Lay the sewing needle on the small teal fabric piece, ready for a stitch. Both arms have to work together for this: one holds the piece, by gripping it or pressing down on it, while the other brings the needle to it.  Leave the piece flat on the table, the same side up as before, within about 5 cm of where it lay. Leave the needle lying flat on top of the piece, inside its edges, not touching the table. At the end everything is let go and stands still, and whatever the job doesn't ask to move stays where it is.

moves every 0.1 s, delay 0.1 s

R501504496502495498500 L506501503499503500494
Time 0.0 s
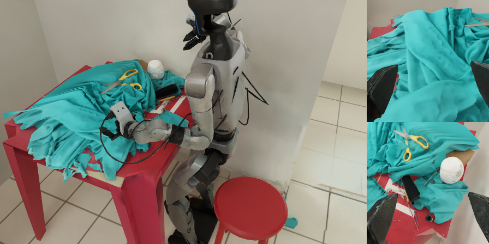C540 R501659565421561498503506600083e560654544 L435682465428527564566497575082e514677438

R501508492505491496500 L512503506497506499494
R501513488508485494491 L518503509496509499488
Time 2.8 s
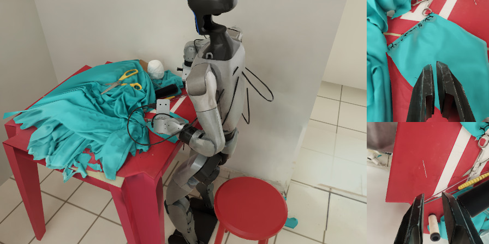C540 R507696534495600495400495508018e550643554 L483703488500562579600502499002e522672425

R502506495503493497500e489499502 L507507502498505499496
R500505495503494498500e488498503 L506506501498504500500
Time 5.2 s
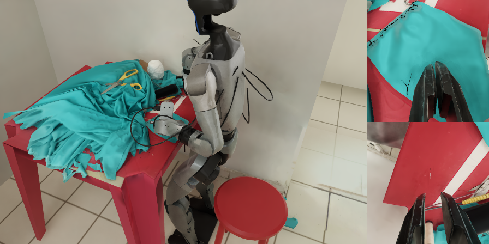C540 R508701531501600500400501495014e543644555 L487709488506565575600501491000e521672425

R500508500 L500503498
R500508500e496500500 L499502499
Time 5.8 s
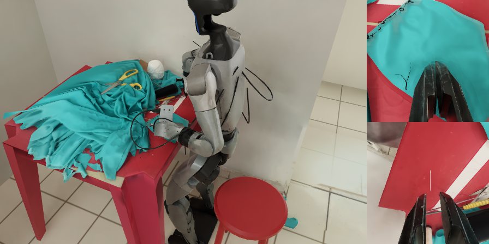C540 R508704531500600501400500494014e542644555 L486711487506565575600501491000e520672424

R501508500500499499500 L499503498
R501508500 L499502498
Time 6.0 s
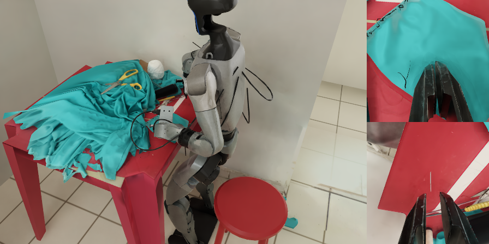C540 R508705531500600501400500494014e542645554 L486711486506566575600501491000e520672424

R501507499 L500502499
R501507500 L500502499
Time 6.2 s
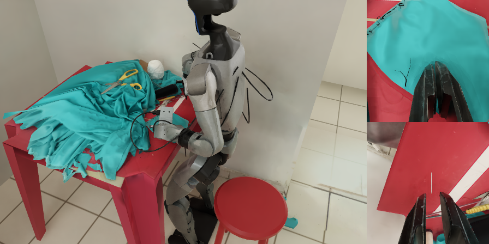C540 R508707531501600501400501493014e542645554 L486712486506565576600501491000e520671424

R501508500 L500503498
R500508500 L499503498
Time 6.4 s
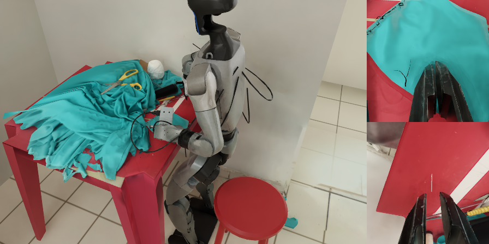C540 R508707531501600501400501493014e542645554 L486712486506565576600501491000e520671424

R500505500 L499505496
R500503500 L499507495
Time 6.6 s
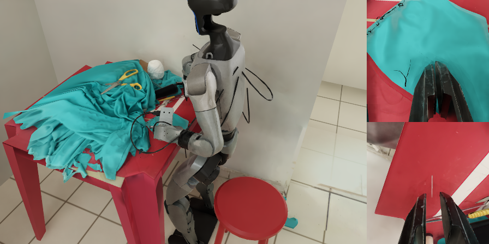C540 R508708531501600501400501493014e542646554 L486712486506564576600502490000e520671424

R500500500 L500500500500500500500
L500500500500500500500
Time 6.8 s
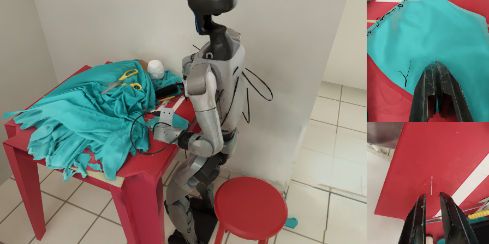C540 R508708531501600501400501493014e542646554 L486712486507563577599502489000e520671424

L500500499
hold
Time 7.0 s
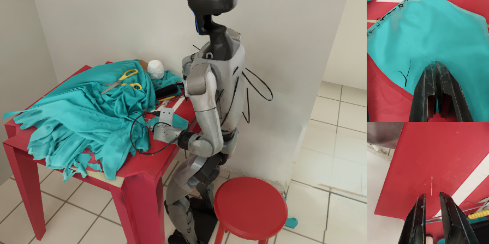C540 R508708531501600501400501493014e542646554 L486712486507563577599502490000e520671424

hold
R500503500
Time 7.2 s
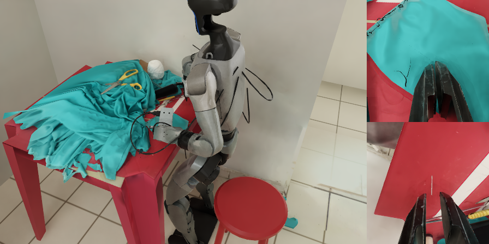C540 R508708531501600501400501493014e542646554 L486712486507563577599502490000e520671424

R500505501
R501506501
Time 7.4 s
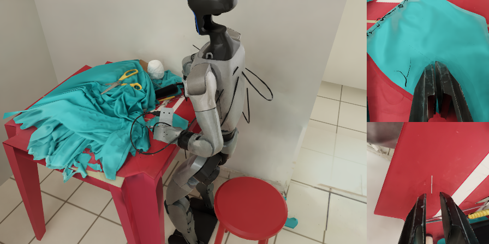C540 R508709531501600501400501493014e542646554 L486712486507563577599502490000e520671424

R502507501
R502508500
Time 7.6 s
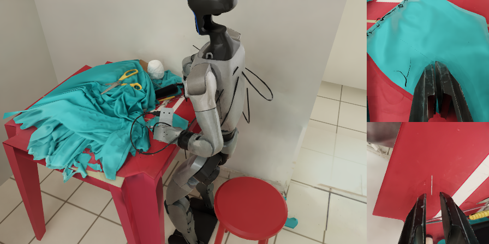C540 R508710532500600501400500493014e542646554 L486712486506564577599502490000e520671424

R502507500
R501507501
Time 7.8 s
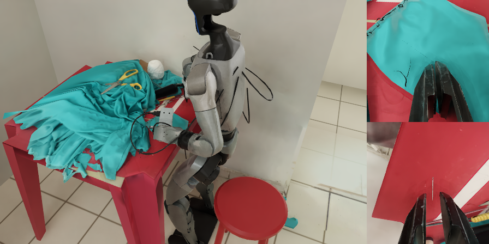C540 R508711532500600501400500493014e543647553 L486712486506564577599502490000e520671424

R501508500
R501507500
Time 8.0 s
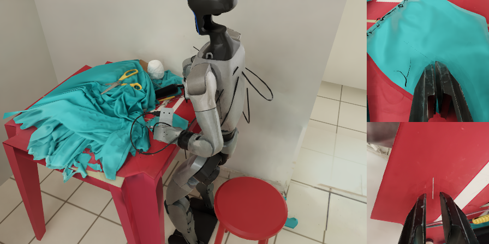C540 R508712532500600501400500493014e543647553 L486712486506564577599503490000e520671424

R502507499
R502507500
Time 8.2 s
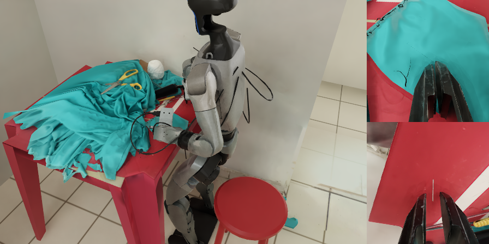C540 R508713532500600501400500493014e542648553 L486712486506564577599502490000e520671424

R501507500
R501506500
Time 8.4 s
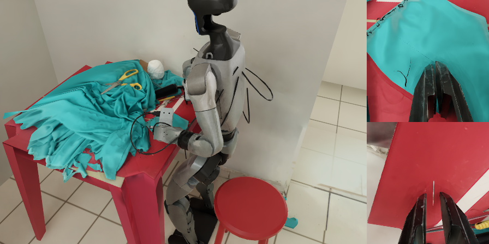C540 R508713532500600501400500493014e542648553 L486712486506564577599502490000e520671424

R500500500
R500500500
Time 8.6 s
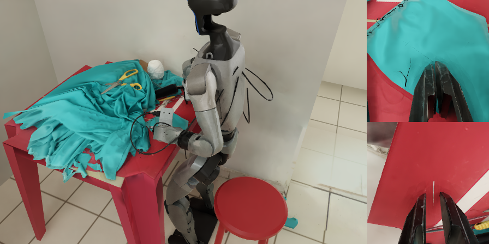C540 R508713532501600501400501492014e542648553 L486712486506564577599502490000e520671424

R500500500
R501499501
hold
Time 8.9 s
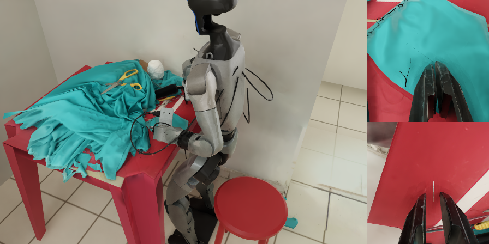C540 R508713532500600501400501492014e542648553 L486712486506564577599502490000e520671424

R501500501
R501502500
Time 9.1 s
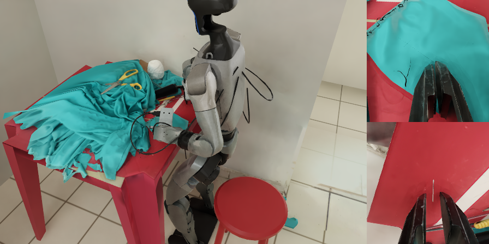C540 R508713532500600501400500492014e542648553 L486712486506564577599502490000e520671424

R501502500
R501502500
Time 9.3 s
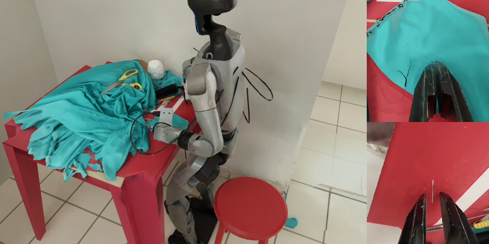C540 R508713532500600501400500493014e542648553 L486712486506564577599502490000e520671424

hold
hold
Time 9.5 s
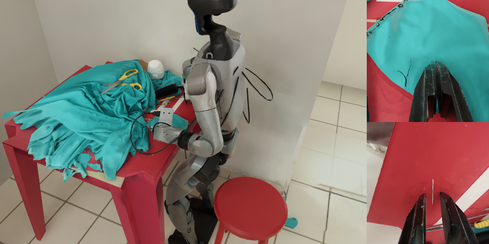C540 R508713532500600501400500493014e542648553 L486712486506564577599502490000e520671424

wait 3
R501502499
R501502499
R501502499
R501502499
R501502499
R501502499
R501502499
R501502499
R501502500
R501502499500500500486
R501502499500500500486
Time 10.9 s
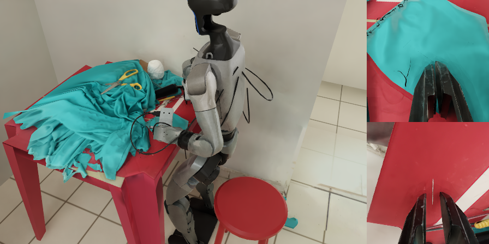C540 R508713532501600501400501493009e542648553 L486712486506564577599502490000e520671424

R498502499500500502495
R498502499
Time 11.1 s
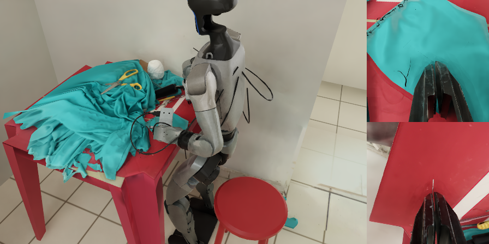C540 R509713532502600501400502493000e542648553 L486712486506564577599502490000e520671424

R498502499
R498502499
R499502499
R499502499
R499502499
R499502499
R497496497
R495491495
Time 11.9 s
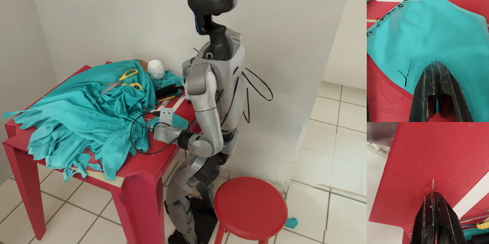C540 R509713532501600501400502493000e542648553 L486712486506564577599502490000e520671424

R494484491
R491480489
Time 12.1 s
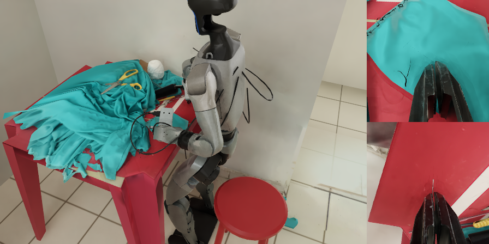C540 R508712531501600501400501493000e542648553 L486712486506564577599502490000e520671424

R485483483500493501500
R480488478500487501500
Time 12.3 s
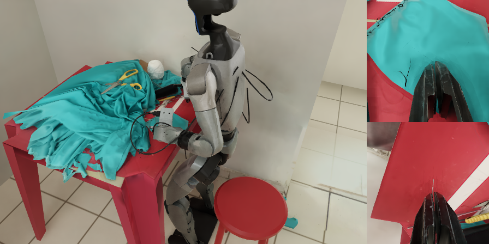C540 R506709529500600501400501492000e540648553 L486712486506564577599502490000e520671424

R480494475500482500500
R482499477501481499500
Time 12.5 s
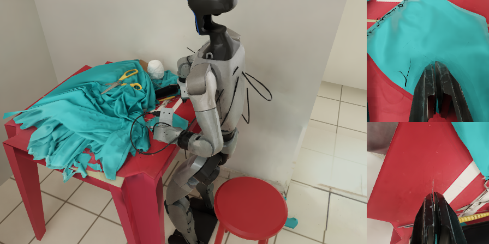C540 R501706523499600500402499481000e534650551 L486712486506564577599502490000e520671424

R482501478502480499500
R481502478502480500500e466498490
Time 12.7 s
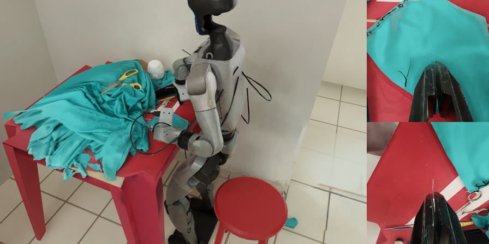C540 R497706519500600499405500469000e528651550 L486712486506564577599502490000e520671424

R481502478502480500500e466495489
R483502479501481499500
